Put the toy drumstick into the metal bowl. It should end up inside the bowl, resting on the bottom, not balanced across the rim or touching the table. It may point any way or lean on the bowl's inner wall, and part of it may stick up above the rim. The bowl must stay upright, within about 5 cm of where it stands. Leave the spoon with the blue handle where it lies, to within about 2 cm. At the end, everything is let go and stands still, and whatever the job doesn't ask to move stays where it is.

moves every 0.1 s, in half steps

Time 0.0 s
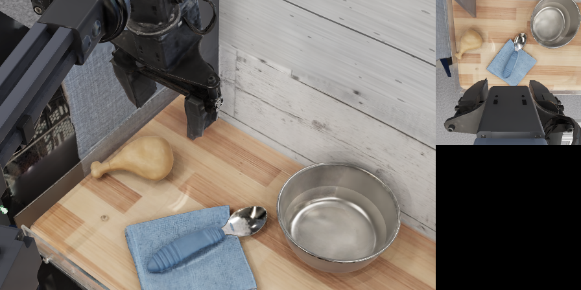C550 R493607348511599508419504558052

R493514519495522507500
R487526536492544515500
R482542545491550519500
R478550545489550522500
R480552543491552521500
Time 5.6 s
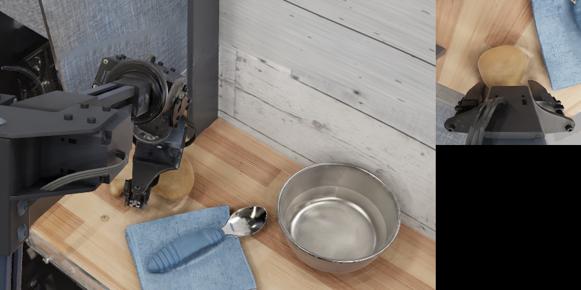C550 R480654366483598508508494599048

R471508496492476485490
R479510497492482489490
R486508498495488495494
R488506500498494498500
R490504501
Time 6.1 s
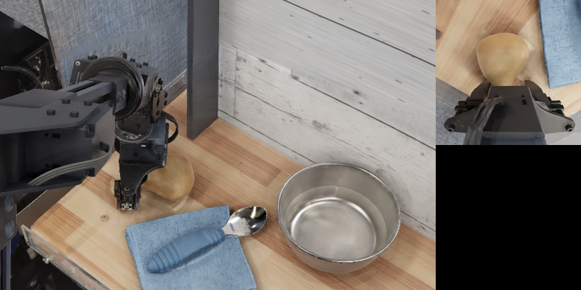C550 R478655365489599504498496600038

R492504501
R490506501
R490506501
R492504499
R494504499
R496504501
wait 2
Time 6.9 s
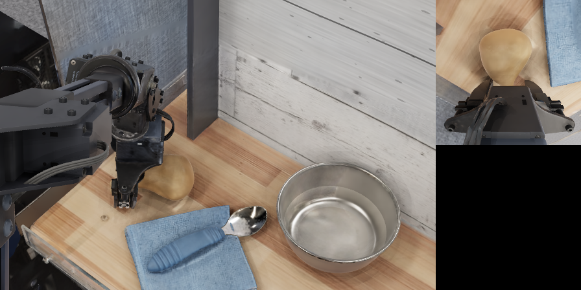C550 R477655366489599503497496600038

hold
R500504498498500500491
R500504498498500500491
R500504500500500500465
R502502500500502500469
R502502502500500500482
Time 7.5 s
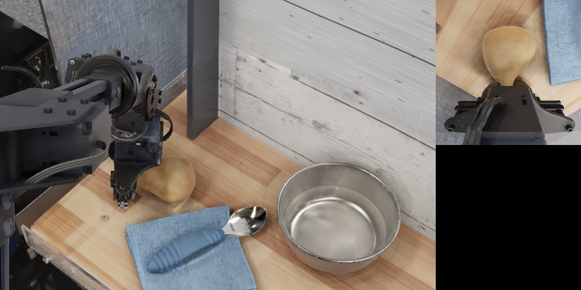C550 R477655365489599502497498600017

R502500502502500500483
R502502500500500500484
R500500502500500500484
R504478501
R506454499
R525428492500504502490
R547406491505508505490
R575402490508520513490
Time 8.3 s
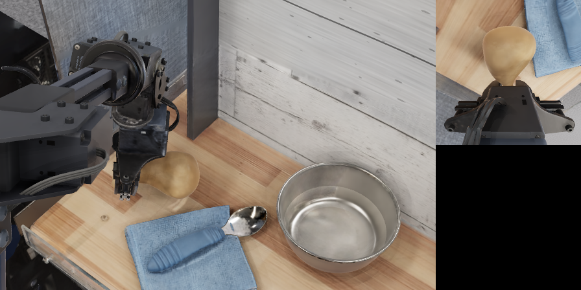C550 R480647362486599497499503600017

R599414484509530519490
R610430479509536521490
R615440474509536521490
R615452472509534521490
R617462472511534521490
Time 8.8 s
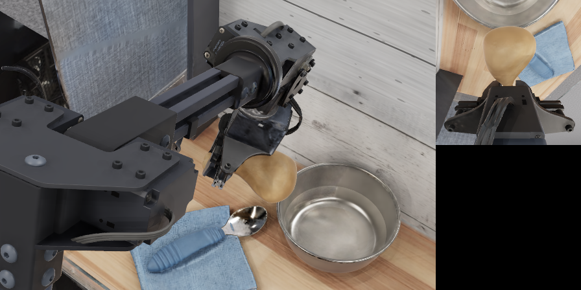C550 R504635357468594508525501597017

R611480470511532521490
R607496469509530519490
R579510475504520512490
R556514482503512506490
R527502490503504504490
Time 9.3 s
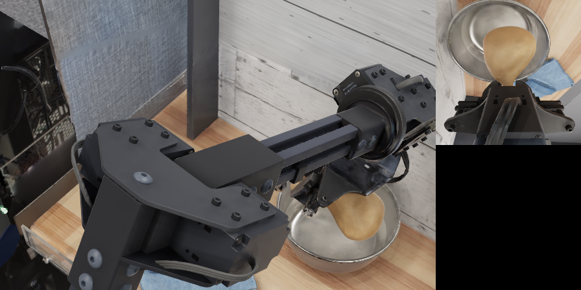C550 R522638352459590517541501591017

R512490496
R506484497
R504482497
R504484499
R504484499
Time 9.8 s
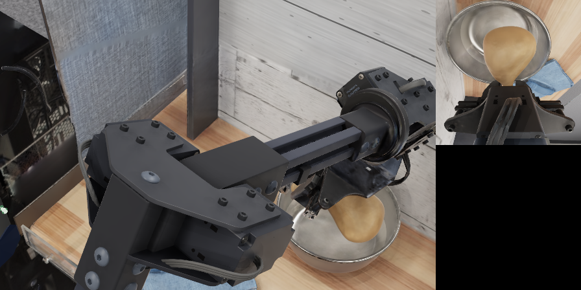C550 R522639352458589517541502591017

R504486497
R502490498
R502494500
R500496500
hold
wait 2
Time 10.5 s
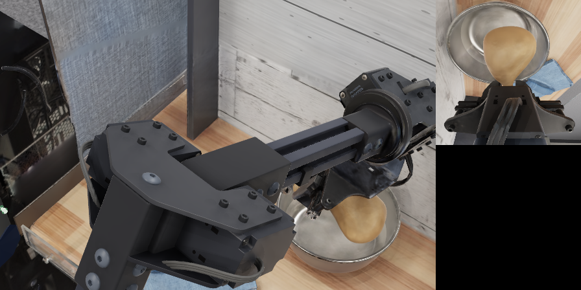C550 R523638352458589517541502591017

hold
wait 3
R501516504500502498490
R503530506
R503544506
R501552504502502500490
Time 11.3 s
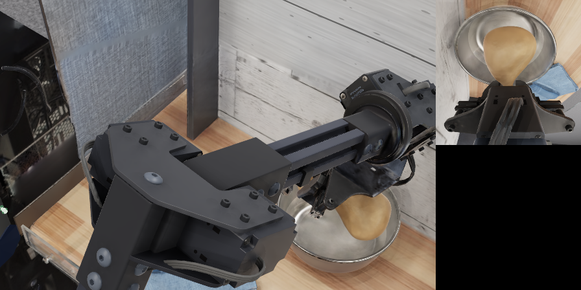C550 R524640354461590521541497591017

R498554500
R494552497
R496540499
R498532498
R496522499
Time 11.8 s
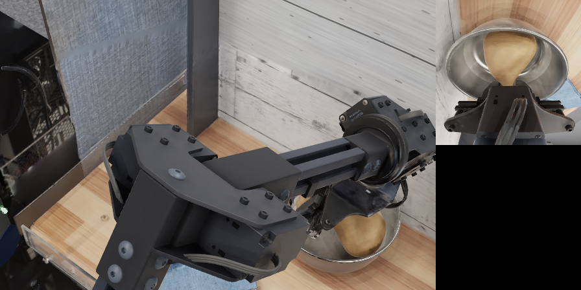C550 R524647354461590521542497591017

R496516499
R498514498
R498512498
R496512499
R496512499
R498510498
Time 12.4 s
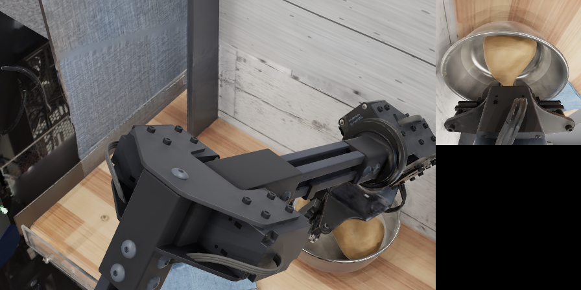C550 R524649354461590521542497591017

R500504500
hold
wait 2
R500500500500500500516
R500500500500500500516
R500500500500500500513
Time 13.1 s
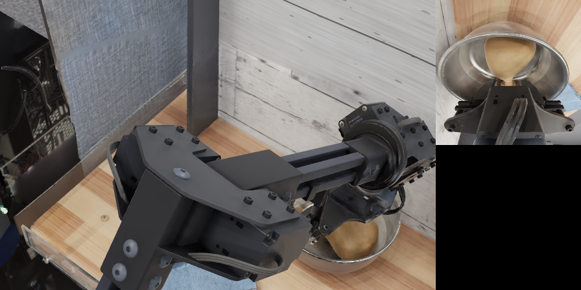C550 R524649354461590520542498591030

hold
hold
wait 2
R506476503495500493500
R513452506492500487500
R510422499489500479500
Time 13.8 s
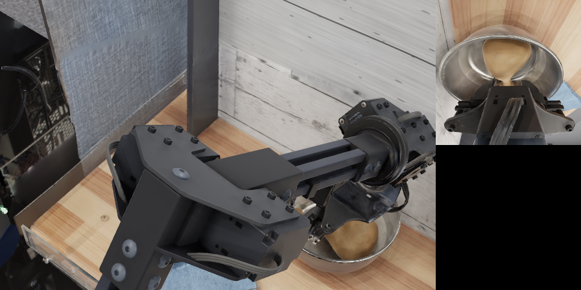C550 R525647352464592516544502590031

R505398491490498473500
R498402488494496475520
R494418487495498478520
R495454491496498488512
R495478497
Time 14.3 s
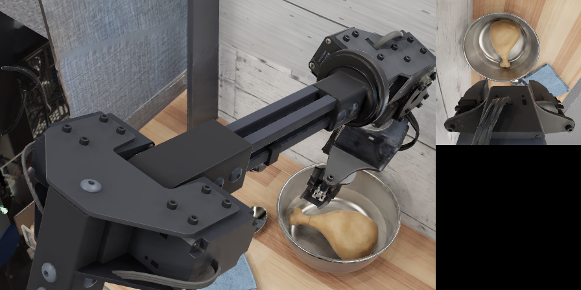C550 R526630351478597512543498590051

R496492499
R497492496
R499492496
R498492498
R498494498
R498496500
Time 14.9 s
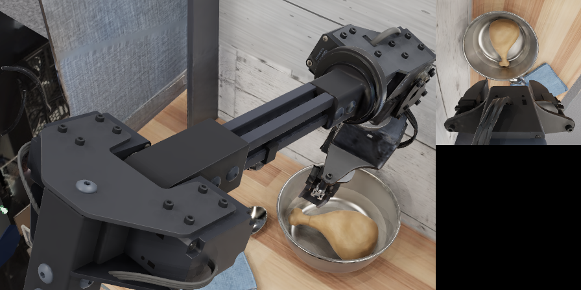C550 R525630350479597511542499591051

hold
hold
hold
hold
hold
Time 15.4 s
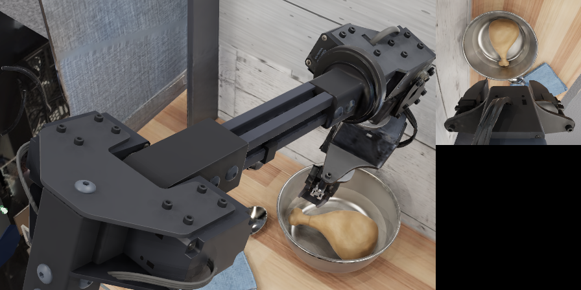C550 R525630350479597511542499591051

hold
hold
hold
hold
hold
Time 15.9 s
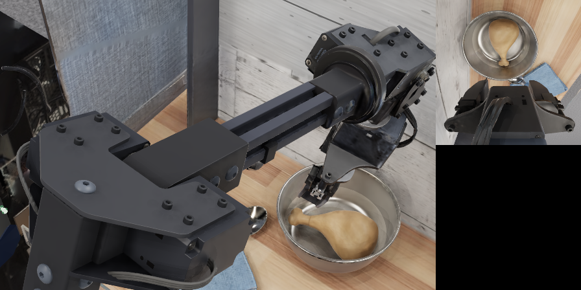C550 R525630350479597511542499591051

hold
hold
hold
hold
hold
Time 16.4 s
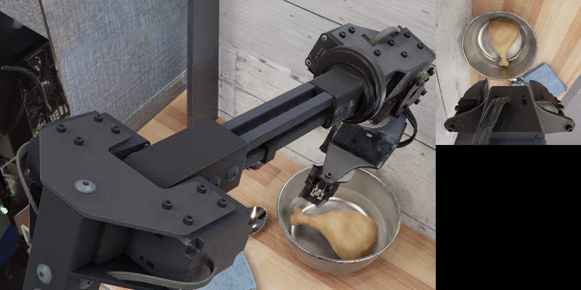C550 R525630350479597511542499591051

done
